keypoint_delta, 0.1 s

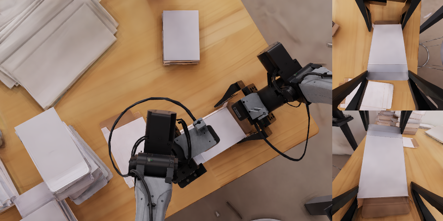R 153 1244 230, -76 49 -42, -52 -9 85, 98. L 46 1185 155, 38 89 24, 55 -1 -83, 84. Camera 1264, 0 98 20, 100 0 0

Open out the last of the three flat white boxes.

R491525481496439473488471480 L504494498498500502507499497
